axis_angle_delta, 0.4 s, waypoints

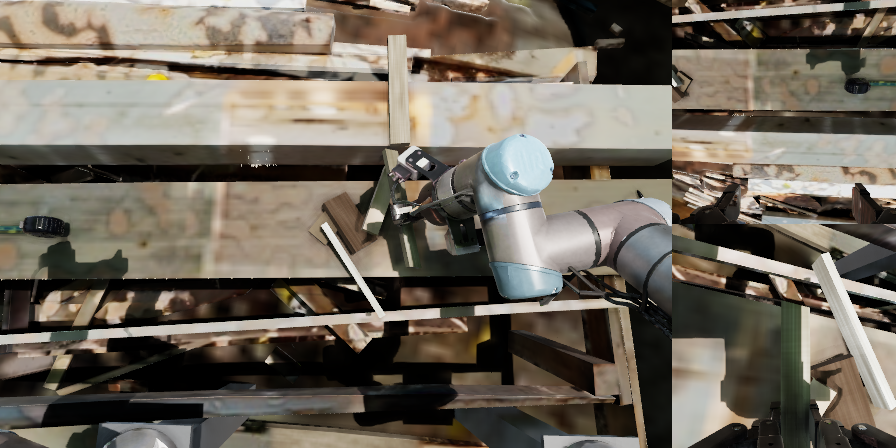R 455 -71 779, 2 31 -95, -22 93 30, 24. L 371 446 1173, 48 -1 -88, -2 100 -2, 88. Camera 261 47 1548, 23 2 -97, 2 -100 -1

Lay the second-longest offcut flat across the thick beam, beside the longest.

right position: 12.9 -2.1 -0.3; rotation: -0.79 0.23 -0.56 8.9; gripper: 0.0
